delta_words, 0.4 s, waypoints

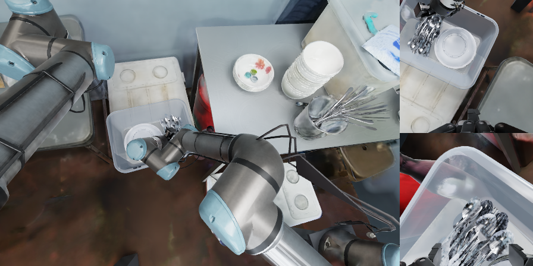R -31 991 312, 36 85 38, -43 52 -74, 88. L -324 657 409, 0 100 0, -73 0 -68, 0. Camera 701, 11 93 34, 99 -11 0

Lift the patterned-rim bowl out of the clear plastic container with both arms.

R down 4 near 3 ccw 1 tipright 1 close 1 L right 21 down 155 away 12 tipnear 5 cw 3 tipleft 6 close 1
